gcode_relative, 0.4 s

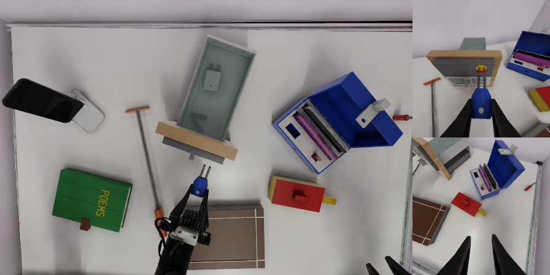R 253 -323 197, 63 23 -74, 34 -94 0, 36. L 381 36 148, 85 -30 -44, -34 -94 0, 31. Camera 537 8 599, -8 2 -100, 0 -100 -2

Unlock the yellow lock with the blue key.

T1 G91 G1 X0.0 Y0.0 Z0.0 A0.0 B0.0 C0.0 S36.3
T2 G91 G1 X10.1 Y-2.0 Z0.1 A0.0 B0.0 C0.0 S19.7
